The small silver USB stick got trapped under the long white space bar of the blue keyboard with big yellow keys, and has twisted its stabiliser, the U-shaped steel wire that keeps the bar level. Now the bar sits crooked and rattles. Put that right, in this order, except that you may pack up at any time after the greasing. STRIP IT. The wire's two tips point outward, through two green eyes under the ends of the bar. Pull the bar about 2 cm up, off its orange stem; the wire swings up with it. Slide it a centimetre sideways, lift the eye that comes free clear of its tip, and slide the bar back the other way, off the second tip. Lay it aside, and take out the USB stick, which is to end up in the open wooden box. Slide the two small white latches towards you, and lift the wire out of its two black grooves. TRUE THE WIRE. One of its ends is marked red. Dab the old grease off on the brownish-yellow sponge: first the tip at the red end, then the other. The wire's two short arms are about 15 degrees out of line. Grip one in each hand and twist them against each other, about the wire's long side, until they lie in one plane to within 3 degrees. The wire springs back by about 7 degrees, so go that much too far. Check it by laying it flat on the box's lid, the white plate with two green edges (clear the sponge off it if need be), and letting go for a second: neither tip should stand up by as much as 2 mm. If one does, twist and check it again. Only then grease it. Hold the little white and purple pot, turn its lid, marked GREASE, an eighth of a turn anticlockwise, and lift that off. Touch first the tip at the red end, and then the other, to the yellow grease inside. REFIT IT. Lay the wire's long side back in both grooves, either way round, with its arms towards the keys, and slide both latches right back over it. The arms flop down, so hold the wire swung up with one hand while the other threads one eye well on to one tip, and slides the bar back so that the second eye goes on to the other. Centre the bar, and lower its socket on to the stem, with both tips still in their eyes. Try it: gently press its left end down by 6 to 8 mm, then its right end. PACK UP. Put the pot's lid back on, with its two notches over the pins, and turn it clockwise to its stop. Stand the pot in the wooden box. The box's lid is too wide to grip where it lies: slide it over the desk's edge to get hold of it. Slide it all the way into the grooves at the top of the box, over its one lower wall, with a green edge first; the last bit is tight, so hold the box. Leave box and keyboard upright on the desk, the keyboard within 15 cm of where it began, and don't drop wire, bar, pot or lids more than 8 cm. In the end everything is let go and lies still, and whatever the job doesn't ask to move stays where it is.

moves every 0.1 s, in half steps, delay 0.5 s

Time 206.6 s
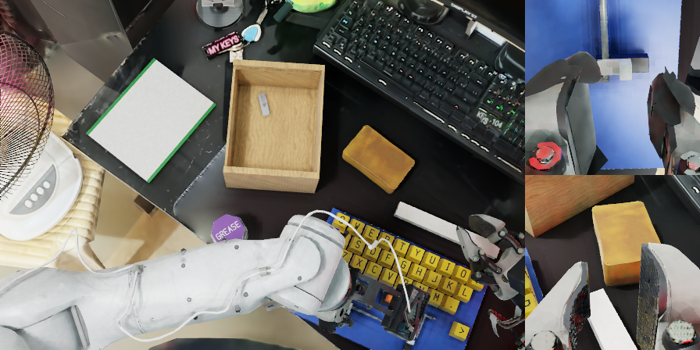C574 R575735300435504576576500565022e616673199 L535752269534592484459500409021e436691261

hold
L495528497501500502500
L491554497
L492552494
L496536495
L499516490
L495506483
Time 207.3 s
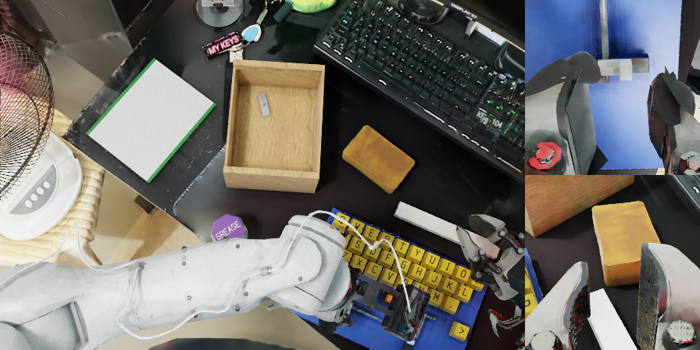C574 R575735300435504576576500565022e616673199 L535754269534593485459500409021e436690261

L493500483
L493500483
L493500483
L492500481
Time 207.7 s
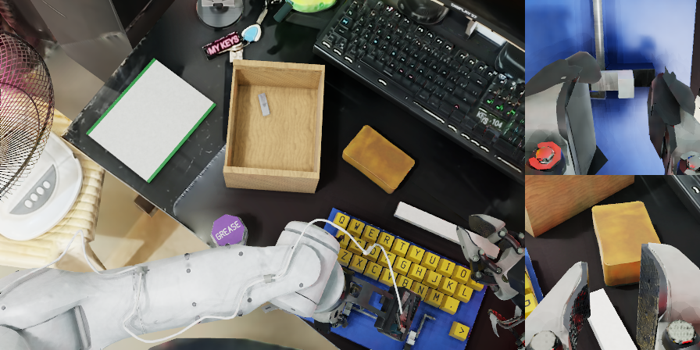C574 R575735300435504576576500565022e616673199 L533761269534593485459500409021e436691260

L503486491
L515474500
L544478493
L566490484
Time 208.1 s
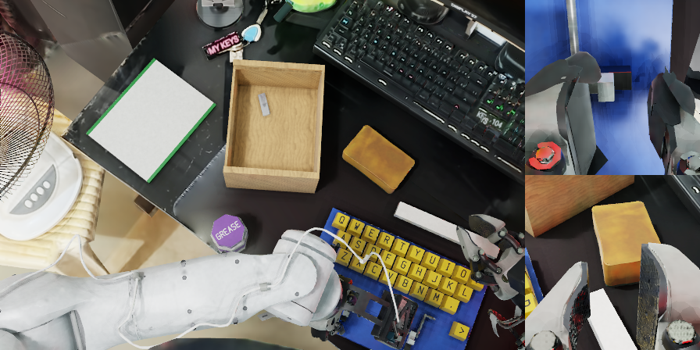C574 R575735300435504576576500565022e616673199 L532762266534593485459500409021e435692259

L556498483
L554500484
L562502483
L555498481
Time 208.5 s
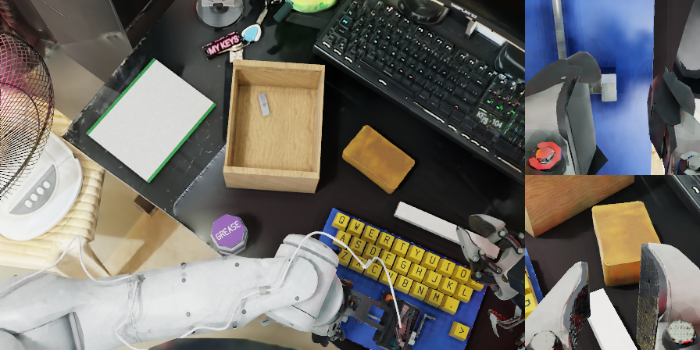C574 R575735300435504576576500565022e616673199 L535759264533593484459500409021e437692259

L554502484
L562506483
L543502485
L515512495
